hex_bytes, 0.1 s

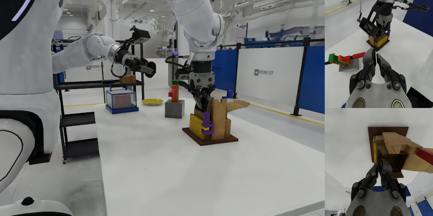R 129 160 675, 4 100 6, 96 -5 29, 2. L -37 56 785, 81 37 -45, -48 -2 -88, 0. Camera 267, 0 24 97, 100 0 0

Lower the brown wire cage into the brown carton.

7FE7FD814800800800FFF800800800800800800FF8
